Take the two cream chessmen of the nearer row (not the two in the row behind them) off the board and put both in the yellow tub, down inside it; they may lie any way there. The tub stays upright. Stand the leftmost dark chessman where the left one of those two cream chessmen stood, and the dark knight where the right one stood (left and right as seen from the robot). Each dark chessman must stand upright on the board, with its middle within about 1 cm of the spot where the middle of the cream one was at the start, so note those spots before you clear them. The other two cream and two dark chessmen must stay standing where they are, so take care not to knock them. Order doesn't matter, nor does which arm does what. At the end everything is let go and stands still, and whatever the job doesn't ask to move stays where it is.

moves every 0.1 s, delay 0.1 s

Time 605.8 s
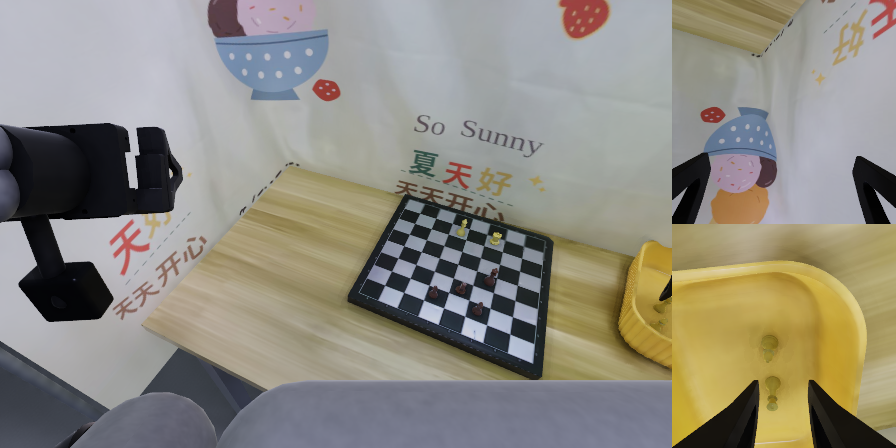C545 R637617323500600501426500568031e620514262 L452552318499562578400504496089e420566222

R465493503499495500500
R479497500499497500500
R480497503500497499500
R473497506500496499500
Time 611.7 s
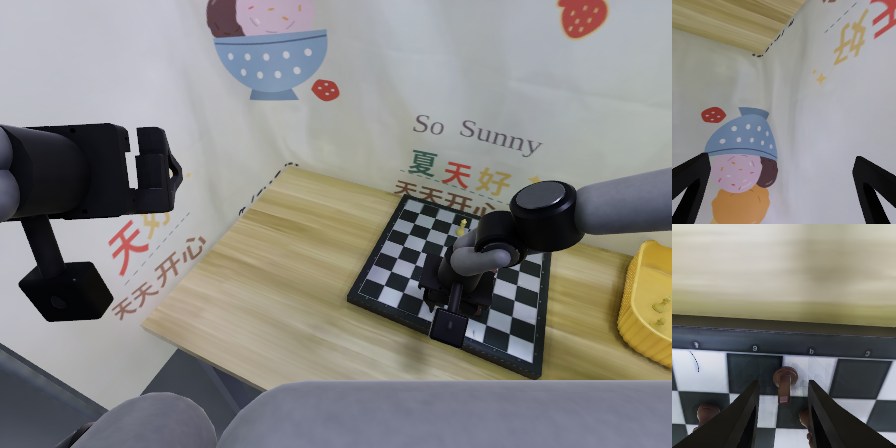C545 R547628324500600500407500537024e611527285 L452552318499562578400504496089e420566222

R500500499500500500484
R500500499500500500488
R500499501500500500488
R500499501500500500488
R500476499
R500452499
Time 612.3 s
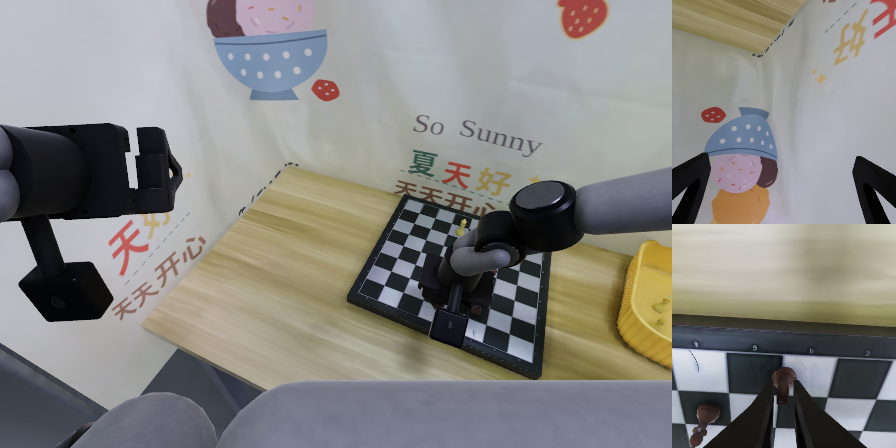C545 R547627324500600499407501537012e612527285 L452552318499562578400504496089e420566222

R500462503
R500485505e505500493
R500501497e503506498
R499501497
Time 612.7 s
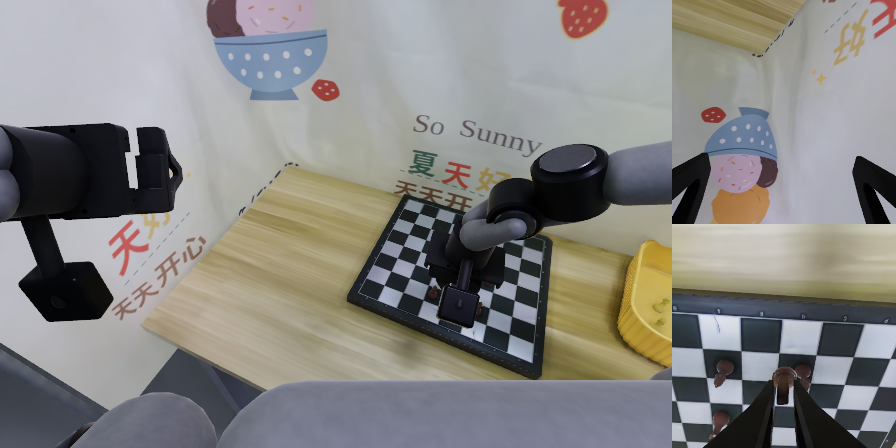C545 R548616325501600501407500537012e613522281 L452552318499562578400504496089e420566222

R499500498
hold
R507496511
R515493522
R521495532
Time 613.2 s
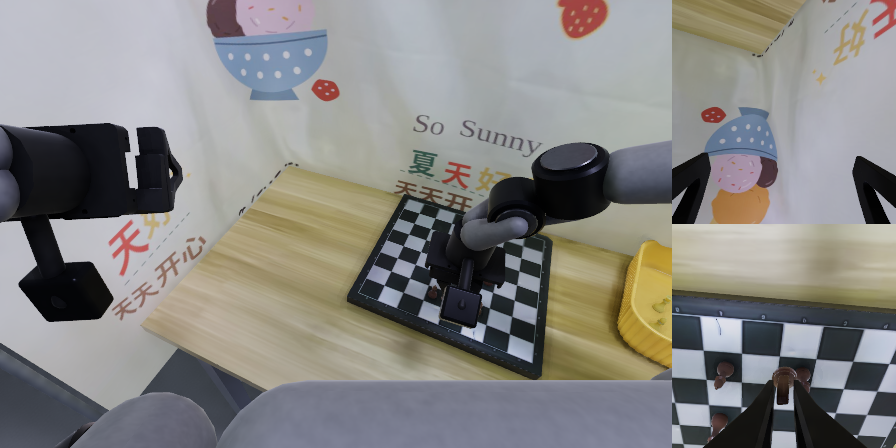C545 R549616326500600499407500536012e613523281 L452552318499562578400504496089e420566222

R520499531e499506504
R520501531e497505507
R512503515
R512503516
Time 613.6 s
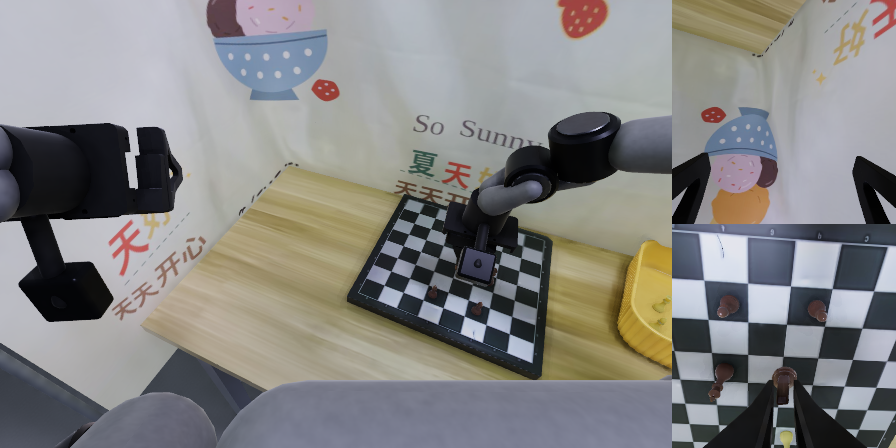C545 R557614339500600501407499538012e613524282 L452552318499562578400504496089e420566222

R515503524
R521503533
R511503517
R511508515
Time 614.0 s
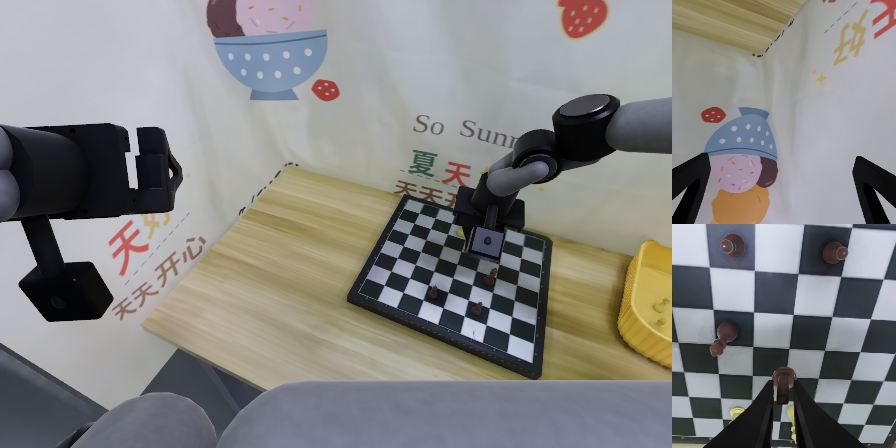C545 R563614349500600501407500538012e610524286 L452552318499562578400504496089e420566222

R514512521e484497518
R519512527e481497520
R510507517
R504512509
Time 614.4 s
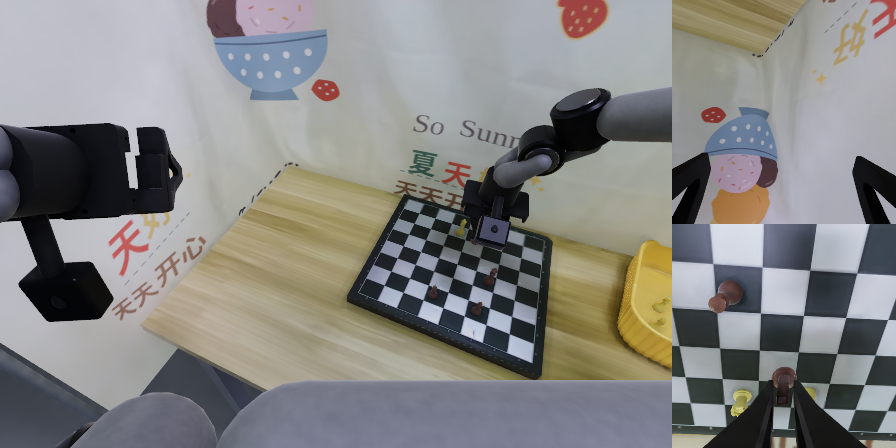C545 R569617357500600500407500538012e605524291 L452552318499562578400504496089e420566222

R503518504
R502520501
R501515501
R501511502e492499508
